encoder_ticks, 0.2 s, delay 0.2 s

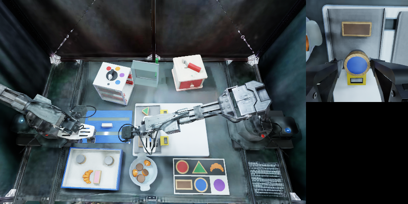R joints 8 29 -9 -1 69 8, -63 2 67, 0 0 -100, 100 2 0, 40. L joints -20 -29 59 2 51 -111, -79 291 84, -5 -14 -99, 2 99 -14, 52. Camera -255 -14 878, 42 1 -91, 1 -100 -1
2137,2377,1950,2035,2827,2140,40,1821,1715,2722,2069,2626,791,52

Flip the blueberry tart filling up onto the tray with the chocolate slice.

2137,2377,1950,2035,2827,2140,28,1808,1703,2714,2066,2712,780,52
